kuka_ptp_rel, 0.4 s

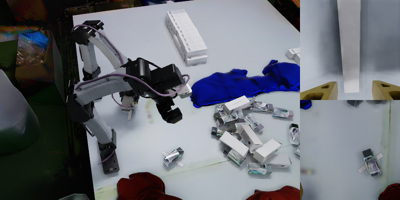R joints -12 76 97 -83 -6 -12, 276 -251 319, 48 0 -88, 3 -100 1, 94. L joints -48 93 50 -48 0 64, 168 29 29, -1 2 -100, -93 36 2, 30. Camera 38 -748 1086, 18 58 -80, 96 -29 0

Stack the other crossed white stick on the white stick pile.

L: PTP_REL {A1 9.54, A2 -8.11, A3 -3.35, A4 -4.48, A5 0.10, A6 -3.90}
L: GRIP(34.3)
